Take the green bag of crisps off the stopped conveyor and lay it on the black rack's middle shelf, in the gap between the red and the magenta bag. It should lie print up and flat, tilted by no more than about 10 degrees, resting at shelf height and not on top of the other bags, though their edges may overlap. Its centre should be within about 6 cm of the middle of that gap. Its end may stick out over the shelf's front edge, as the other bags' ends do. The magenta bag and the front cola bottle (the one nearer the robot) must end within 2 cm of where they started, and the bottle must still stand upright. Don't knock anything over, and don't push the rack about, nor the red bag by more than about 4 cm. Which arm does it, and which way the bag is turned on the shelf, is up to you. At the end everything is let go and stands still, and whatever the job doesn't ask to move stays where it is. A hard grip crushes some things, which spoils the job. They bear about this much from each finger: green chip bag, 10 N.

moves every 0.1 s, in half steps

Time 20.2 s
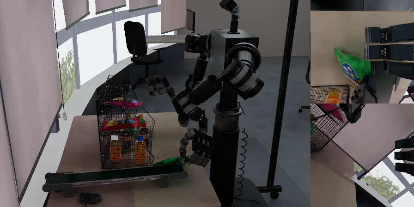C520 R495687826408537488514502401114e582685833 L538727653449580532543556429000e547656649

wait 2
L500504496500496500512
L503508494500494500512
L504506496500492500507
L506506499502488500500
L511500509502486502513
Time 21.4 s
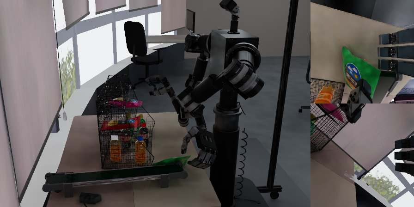C520 R495687826408537488514502401114e582685833 L544726658440577521557560444048e552655655

L505498509
hold
hold
hold
L496506504498502500500
L491514509496506500500
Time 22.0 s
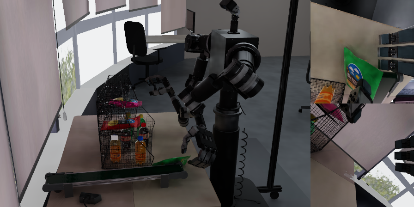C520 R495687826408537488514502401114e582685833 L543727660440577521557560444048e554654658

L485524515496510502495
L481532514496510504495
L481528510496506504491
L482520502496504504491
L485514491498504504491
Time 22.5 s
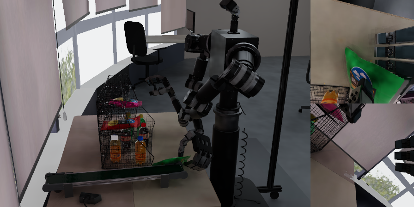C520 R495687826408537488514502401114e582685833 L539733662440577522553559438035e563656663

L489512485502506504491
L491508487502506504491
L493504489501506506491
L496500498501506506495
L498498502502506504492
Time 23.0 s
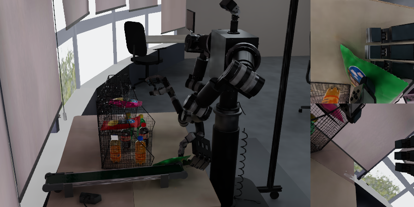C520 R495687826408537488514502401114e582685833 L537735660437573527546563437003e562660658

hold
L500500500500500500495
L500500500500500500495
hold
hold
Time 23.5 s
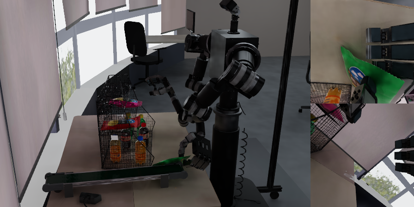C520 R495687826408537488514502401114e582685833 L537735660437573528545563437000e562661656

hold
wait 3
L504496498
L508492499502500500500
L518486498510502503500
L524480496514502505500
